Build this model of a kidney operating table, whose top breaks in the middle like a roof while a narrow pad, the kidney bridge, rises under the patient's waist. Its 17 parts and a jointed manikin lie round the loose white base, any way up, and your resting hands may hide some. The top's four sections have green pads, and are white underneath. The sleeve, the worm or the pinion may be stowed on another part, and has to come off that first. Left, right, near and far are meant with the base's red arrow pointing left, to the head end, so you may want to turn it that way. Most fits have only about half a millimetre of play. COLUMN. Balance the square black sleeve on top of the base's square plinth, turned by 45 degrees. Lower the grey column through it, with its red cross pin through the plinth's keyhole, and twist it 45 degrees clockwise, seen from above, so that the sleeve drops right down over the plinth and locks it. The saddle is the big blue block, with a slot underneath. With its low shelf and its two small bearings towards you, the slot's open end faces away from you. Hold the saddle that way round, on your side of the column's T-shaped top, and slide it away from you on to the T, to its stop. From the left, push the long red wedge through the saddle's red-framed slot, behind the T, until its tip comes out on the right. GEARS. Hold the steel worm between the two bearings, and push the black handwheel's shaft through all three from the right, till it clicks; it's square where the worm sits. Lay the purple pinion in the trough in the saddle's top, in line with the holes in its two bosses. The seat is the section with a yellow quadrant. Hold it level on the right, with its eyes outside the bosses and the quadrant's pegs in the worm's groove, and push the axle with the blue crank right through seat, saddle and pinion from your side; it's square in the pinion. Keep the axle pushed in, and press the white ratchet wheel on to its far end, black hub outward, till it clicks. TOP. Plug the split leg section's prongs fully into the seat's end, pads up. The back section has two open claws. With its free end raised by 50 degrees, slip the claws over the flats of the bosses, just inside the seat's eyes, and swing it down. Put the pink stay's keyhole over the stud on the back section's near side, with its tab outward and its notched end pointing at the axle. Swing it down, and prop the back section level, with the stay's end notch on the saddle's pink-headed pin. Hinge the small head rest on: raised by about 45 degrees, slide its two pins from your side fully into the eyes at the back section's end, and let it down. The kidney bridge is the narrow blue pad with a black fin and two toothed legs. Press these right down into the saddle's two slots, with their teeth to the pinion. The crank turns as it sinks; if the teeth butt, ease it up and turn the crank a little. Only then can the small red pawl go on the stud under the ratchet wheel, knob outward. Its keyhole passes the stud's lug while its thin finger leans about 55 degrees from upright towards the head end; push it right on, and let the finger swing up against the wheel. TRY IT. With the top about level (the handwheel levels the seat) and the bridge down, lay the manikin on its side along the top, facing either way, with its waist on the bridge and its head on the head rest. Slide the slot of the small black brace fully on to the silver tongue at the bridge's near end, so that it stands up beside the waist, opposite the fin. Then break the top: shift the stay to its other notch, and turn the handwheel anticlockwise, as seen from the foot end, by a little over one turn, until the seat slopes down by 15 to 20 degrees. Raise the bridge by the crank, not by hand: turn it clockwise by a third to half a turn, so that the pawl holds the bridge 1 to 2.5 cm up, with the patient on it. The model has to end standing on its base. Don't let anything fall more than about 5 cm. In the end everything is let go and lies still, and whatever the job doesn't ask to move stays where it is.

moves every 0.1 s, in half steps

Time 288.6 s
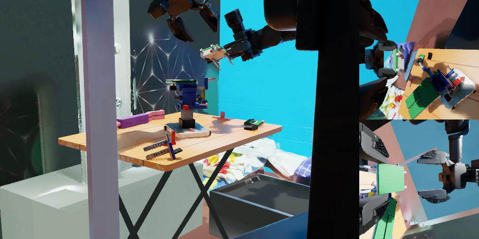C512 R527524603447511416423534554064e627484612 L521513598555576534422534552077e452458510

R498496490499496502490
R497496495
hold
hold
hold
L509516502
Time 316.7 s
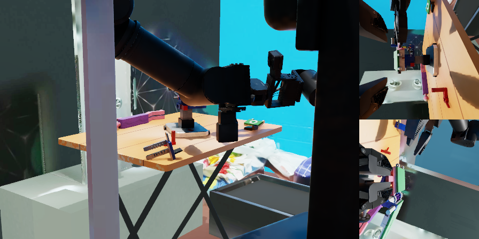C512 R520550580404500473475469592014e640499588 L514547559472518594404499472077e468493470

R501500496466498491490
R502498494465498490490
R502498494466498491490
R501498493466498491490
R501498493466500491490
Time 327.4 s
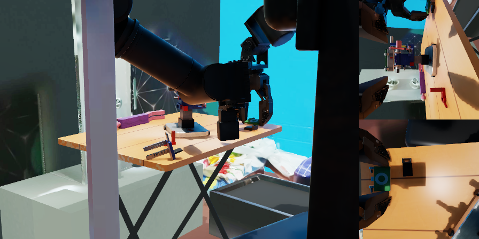C512 R559581612500600498425502566053e628475618 L513547559472523593405504470064e467491469

R488432493493494502490 L472498490486490466460
R478428485486488504490 L473498489486492466465
R471428482481484508490 L473496489486492466479
R468430479480480509490 L473498489487490469488
R476452488487486507490 L482498493492494478495
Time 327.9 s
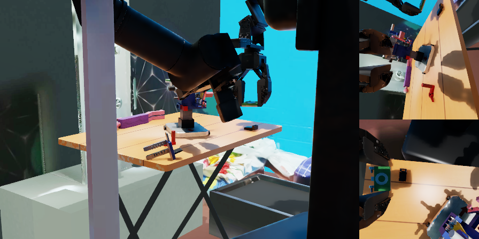C512 R555565606498598483417508555053e631467620 L507547557474541588412527462021e462484463

R476452488487488507490 L484498495492494478500
R476442476479484507490 L478500492489492473500
R475452490487486507490 L482498493492494481500
R473454489487488507490 L482498493492494481500e493474474
R473446473481484505490 L484502495490492474500e493466471
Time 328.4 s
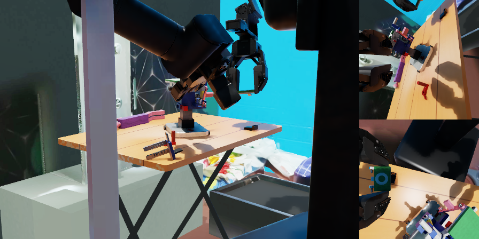C512 R550553599498594466410513542053e631464621 L503547555480553582421541454020e459477459

R471452485485486506490 L480498497491492480500
R470454483485486506490 L483498499491494480500
R469448472482484506490 L480500499490494474500
R469452478487488507490 L481498498493494479500
R468456476485488506490 L480498499492492481500
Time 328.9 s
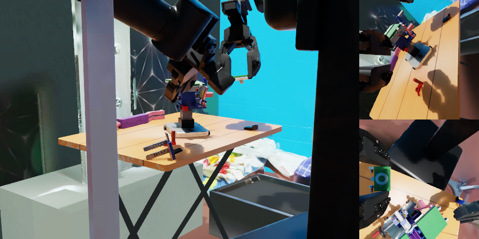C512 R544542592500587451405515528053e627463623 L499548554487563576433552446020e457469454

R465452467482484506490 L484500500490492477500
R464454471485486506490 L482496503493494479500
R465458470483486505490e467518499 L483498505492494478500
R460460460479484507490e458524497 L481502505490492474500
R464468466484486507490 L484498507493494479500
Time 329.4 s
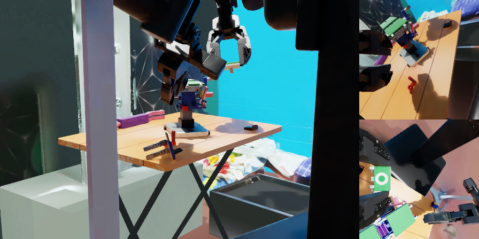C512 R536532582504578438402514511053e618467623 L496550554497571570449559437020e456461451

R465474467483486505490 L482500509493494479500
R460472457478482505490 L485506509490492474500
R467480468485488506490 L484500510494494482500
R467486468483488505490 L484502510493494479500
R460486455477482507490 L485508509490492471500
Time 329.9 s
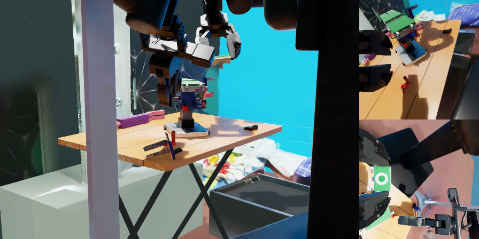C512 R529527573510568428401511497053e608471622 L495552555509576565464563431020e455457450

R468492467483488505490 L481502511494492482500
R470508471485488503490 L482502513494494482500
R463518460478482505490e430524475 L490510510487492472500
R472516465483488505490e447512483 L483504515494494482500
R478532480487490503490 L487502516495494483500
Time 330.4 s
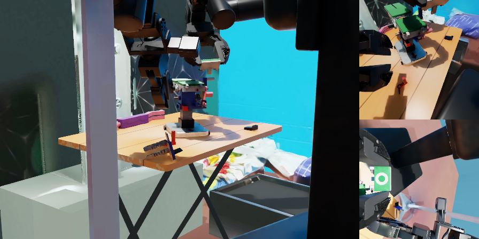C512 R521529562519555419402504480053e592477617 L492554557521578558483562423020e453456452

R468536469481484505490 L492510509490494474500
R474536466483488502490 L487506513493494479500
R486520489493498499490e469500488 L486506514492492478500
R496504505e488480508 L493510515488492470500
R499502507 L489514520488490467500
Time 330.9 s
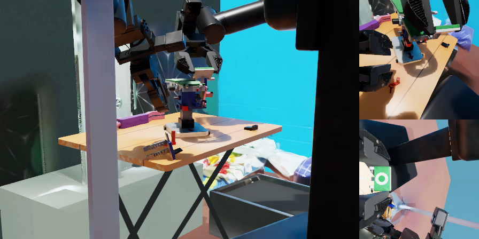C512 R517533557524548415404500473053e582480611 L491557559537576553503556417020e452458457

L489514520488490467500
L493516518486490466500
L495518522486490466500e501538537
Re492480509 L502522522486492466500e504544539
Re491478511 L507524523486490466500
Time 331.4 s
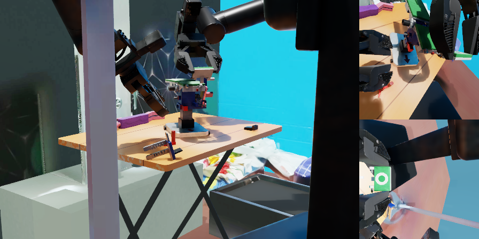C512 R516533557523547415404500474053e582478612 L491561564555568548525541412020e451465468

R502504504 L510524523486490466500
L508524525486490466500
L511526527486490466500
L516526528486490466500
Re495486506 L520528529485490465500
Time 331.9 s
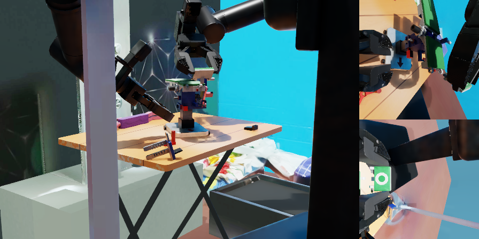C512 R517534558524548415404501473053e581477613 L493566570569556546541522411020e454476479

Re494484508 L520528529486490466500
R503502503 L512520520492494481500
L510518513494496485500
L509514515494496485500
L513516516494496485500
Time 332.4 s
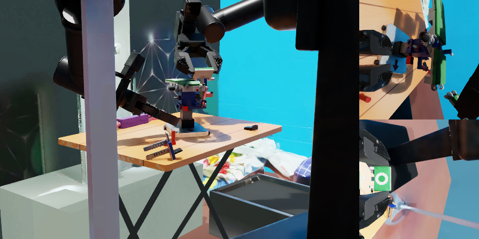C512 R517534558524548416404500473053e580475614 L497571576578544545548504413020e461486489

L510510510496496489500
L508510506
Re493486505 L507510503
Re493484505 L509510505
R502504504 L509508505
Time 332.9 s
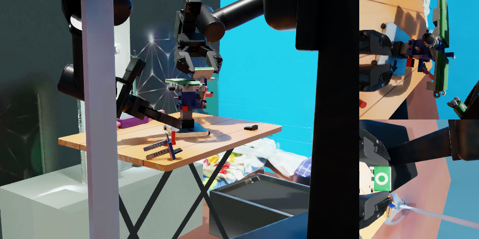C512 R517533558524548415404500473053e580473614 L499573578578542545550501413020e464489492

L509510505
L506508505
L506506502
hold
hold
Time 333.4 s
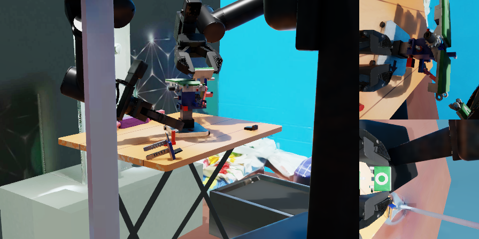C512 R517534558524548415404500473053e579473614 L500575578578542545550501413020e465491494

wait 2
R497510503503500500490 L500502500
R497518507504500501490 L500504500
R497518507 L500506500
R498516506504502501490 L500504500
R499516504 L500504500
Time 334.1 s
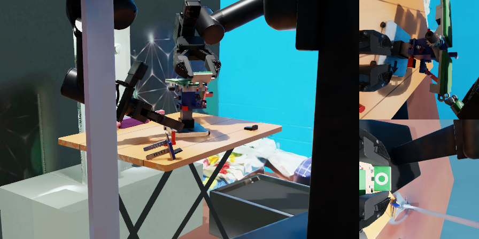C512 R516537559523551417403500474053e578474613 L500575579578542546550502413020e466491494

R501514506 L500504497
R498514506502500501490 L500506497
R499512504 L500506497
R500506503 L500510497
L500512497
